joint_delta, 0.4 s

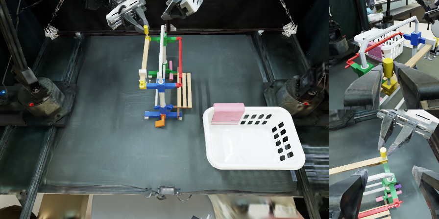R joints -20 -7 9 6 36 -8, 146 1 316, 20 77 -61, 97 -24 0, 59. L joints 53 20 15 -84 97 127, 161 77 240, -74 -68 0, -68 74 -4, 12. Camera -399 -5 674, 50 2 -87, 1 -100 -2

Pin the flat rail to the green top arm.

R500500500500500500501 L501511512495492516488
